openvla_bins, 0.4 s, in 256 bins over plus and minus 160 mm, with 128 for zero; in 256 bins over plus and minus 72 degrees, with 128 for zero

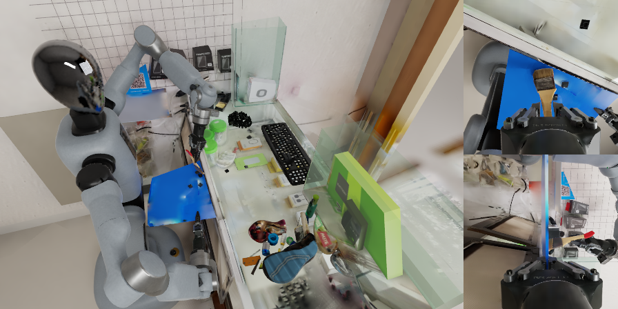R -147 255 1148, -13 -70 71, 0 -71 -70, 4. L -173 25 1233, -19 91 36, 69 38 -61, 23. Camera 983, 0 -71 -70

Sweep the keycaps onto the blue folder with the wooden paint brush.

128 128 128 128 128 128 0 136 118 105 131 133 129 0
